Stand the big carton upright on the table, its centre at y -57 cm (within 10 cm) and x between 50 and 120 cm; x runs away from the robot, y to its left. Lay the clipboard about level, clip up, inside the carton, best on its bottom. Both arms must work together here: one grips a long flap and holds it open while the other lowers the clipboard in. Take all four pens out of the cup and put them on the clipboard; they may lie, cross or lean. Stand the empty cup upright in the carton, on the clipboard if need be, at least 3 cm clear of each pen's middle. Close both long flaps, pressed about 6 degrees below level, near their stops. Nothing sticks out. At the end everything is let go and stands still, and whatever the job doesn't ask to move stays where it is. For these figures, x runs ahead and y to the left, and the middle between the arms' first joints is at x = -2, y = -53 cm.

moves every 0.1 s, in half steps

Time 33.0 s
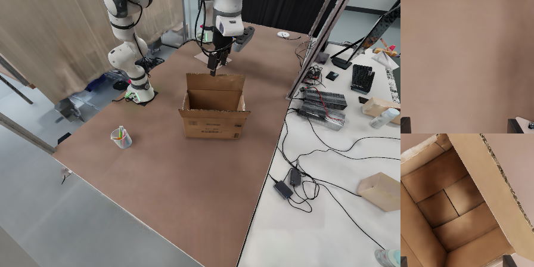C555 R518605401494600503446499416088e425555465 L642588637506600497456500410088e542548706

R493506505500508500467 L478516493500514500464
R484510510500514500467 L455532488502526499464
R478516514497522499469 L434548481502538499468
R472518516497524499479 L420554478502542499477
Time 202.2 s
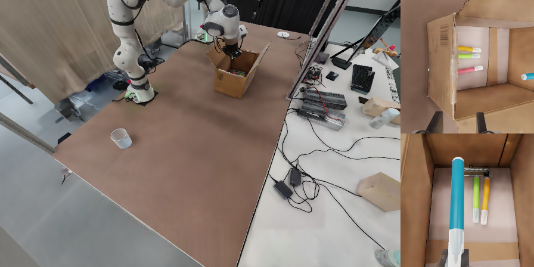C555 R556650508523588541588499453015e427552485 L598620584475585454459448425034e535547704

R559570577
R555580570
R546592558
R541598551
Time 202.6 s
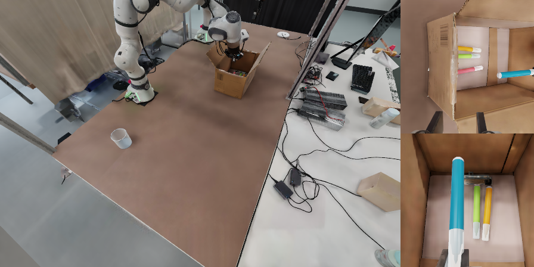C555 R562661518523588541588499453015e436557487 L598620584475585454459448425034e535547704

R537602544
R534604541
R533606539e570556499
R531606540e570560499
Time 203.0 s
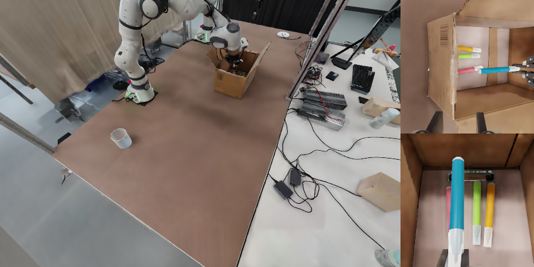C555 R564674522522589540588499453015e444563487 L598620584475585454459448425034e535547704

R527608535
R525608527
R521582518
R520576514
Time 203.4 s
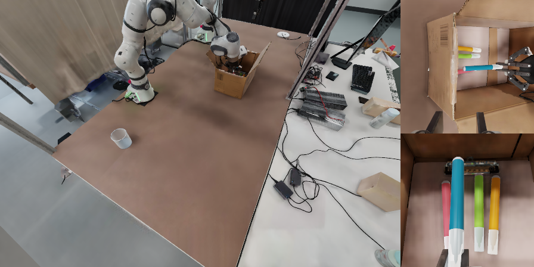C555 R566688525522589540588500452015e451569487 L598620584475585454459448425034e535547704

R517568511
R515566512
R513556512
R511552513
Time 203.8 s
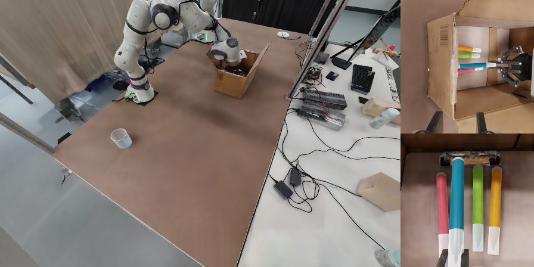C555 R567694525522589540588499452015e454572487 L598620584475585454459448425034e535547704

R511546513
R510542511
R508540512
R508536512
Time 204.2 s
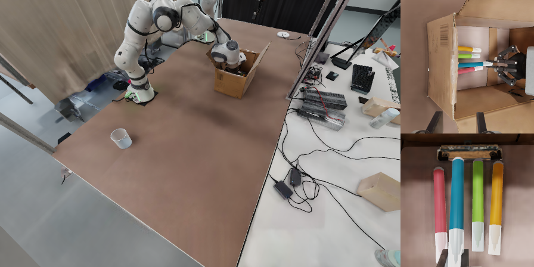C555 R567698525522589540588499452015e456575487 L598620584475585454459448425034e535547704

R508534512
R508534512
R508536512
R507532513
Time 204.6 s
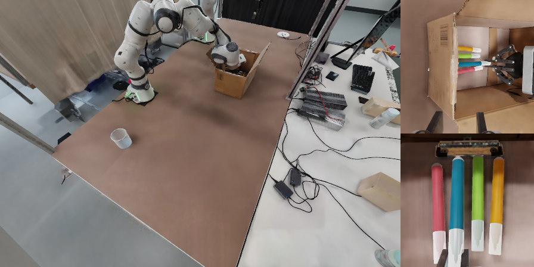C555 R567701525522589540588499452015e457576486 L598620584475585454459448425034e535547704

R507528513
R507522513
R507518513
R507516513
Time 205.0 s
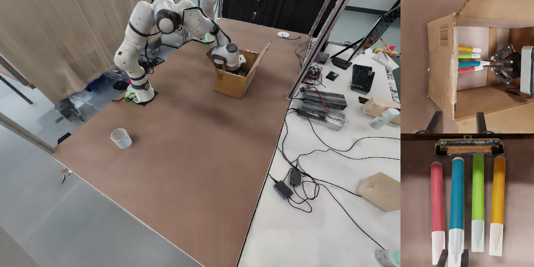C555 R567702526522589540588499453015e458577486 L598620584475585454459448425034e535547704

R506516511
R505512507
R501508504
hold
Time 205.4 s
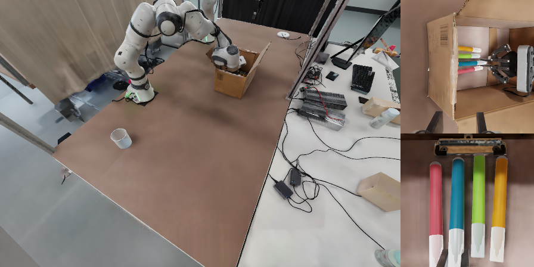C555 R568704527522588541589500454015e459579486 L598620584475585454459448425034e535547704

hold
R498494501
R498496501
R496496499
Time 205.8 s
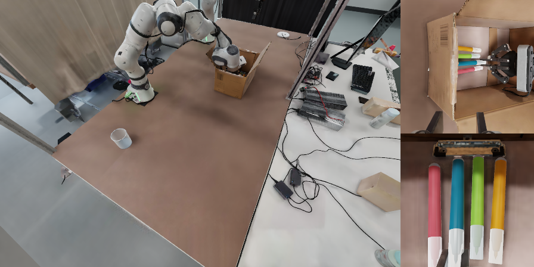C555 R568704527522588542589500454015e459579486 L598620584475585454459448425034e535547704

R496498499
R494498500
R494498500
R494498500
R496498499
R496498499
R496498499
R497498497
R497498497
R497496497
R497498497
R497498497
R497500497
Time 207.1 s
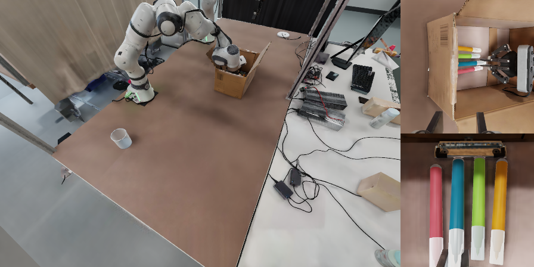C555 R568704527522588542589500454015e459579486 L598620584475585454459448425034e535547704

R497500497
R497502497
R497502497498500501518
R497500499500500500518
R497500499500500500519
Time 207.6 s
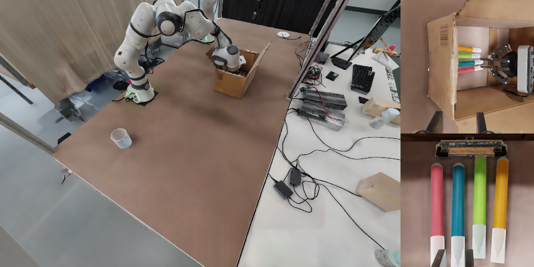C555 R568704527522588542589500454027e459579486 L598620584475585454459448425034e535547704

R499500498500500500510
hold
hold
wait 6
R501458502
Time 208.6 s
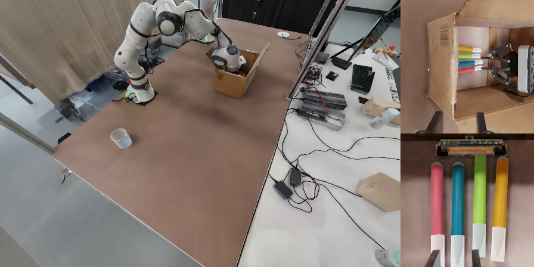C555 R568704527522588542589500454033e458578486 L598620584475585454459448425034e535547704

R501414502
R498374494
R493352487
R483348476
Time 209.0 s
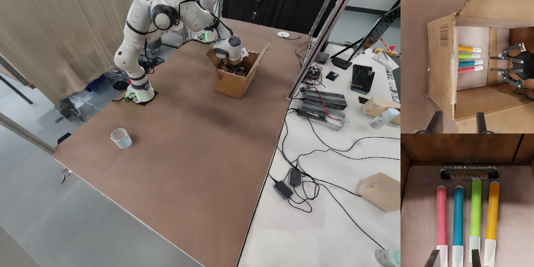C555 R569687527522587543589500454033e453571486 L598620584475585454459448425034e535547704

R473354467
R466364457
R464370451494502502500
R456380437494502502500
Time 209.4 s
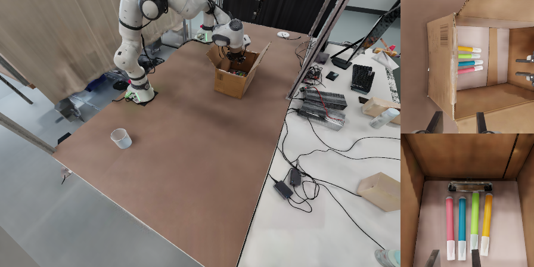C555 R566665522522587544589500454033e442562486 L598620584475585454459448425034e535547704

R450390426
R445418418
R446442413
R447462417
